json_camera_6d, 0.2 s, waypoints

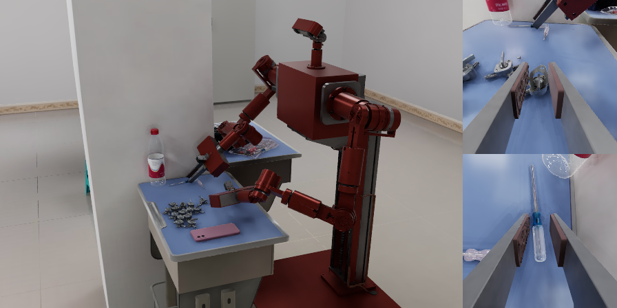R -166 96 2095, -70 67 26, -38 -65 66, 21. L -45 156 1893, -44 7 89, 88 -17 45, 20. Camera 830, 0 -94 -34
{"right": {"position": [-0.166, 0.096, 2.095], "rotation": [-0.608, -0.365, -0.705, -0.375, -0.651, 0.660], "gripper": 0.021}, "left": {"position": [-0.045, 0.156, 1.893], "rotation": [-0.182, -0.983, -0.012, 0.878, -0.169, 0.448], "gripper": 0.020}}

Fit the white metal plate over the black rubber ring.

{"right": {"position": [-0.165, 0.096, 2.095], "rotation": [-0.612, -0.352, -0.709, -0.380, -0.655, 0.653], "gripper": 0.022}, "left": {"position": [-0.047, 0.155, 1.894], "rotation": [-0.237, -0.967, 0.098, 0.876, -0.169, 0.451], "gripper": 0.015}}
